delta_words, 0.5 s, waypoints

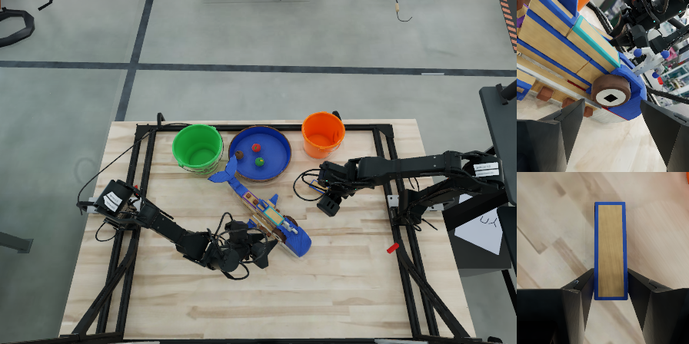R 231 963 375, -21 97 15, 60 0 80, 31. L 17 927 213, 85 36 39, 52 -70 -49, 59. Camera 1021, -1 90 43, 100 2 0

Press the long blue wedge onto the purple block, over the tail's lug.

R up 23 tipaway 0 close 15 L up 2 near 2 cw 1 tipleft 1 close 1
